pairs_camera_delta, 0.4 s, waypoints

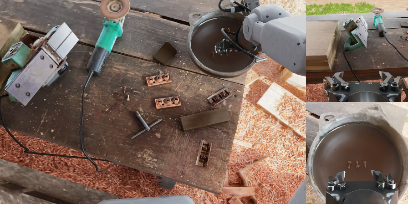R 245 -169 926, -5 2 100, 99 -13 6, 65. L -484 137 721, 27 -47 84, 94 32 -12, 88. Camera 861, 0 -40 -92

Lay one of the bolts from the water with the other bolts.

R: position x=-2 y=+2 z=+63 rotation rx=+0.0 ry=+0.0 rz=+0.1 grip=-39
